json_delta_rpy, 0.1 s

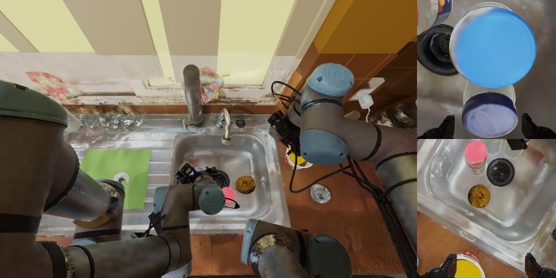R 345 -260 178, 3 -5 -100, 87 50 0, 88. L 297 42 -27, 50 18 -84, -34 94 0, 87. Camera 75 3 754, 44 -2 -90, -1 -100 1

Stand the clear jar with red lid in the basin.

{"left": {"position": {"x": 2.8, "y": 14.4, "z": 17.0}, "rotation": {"roll": -0.2, "pitch": 0.3, "yaw": -1.1}}}
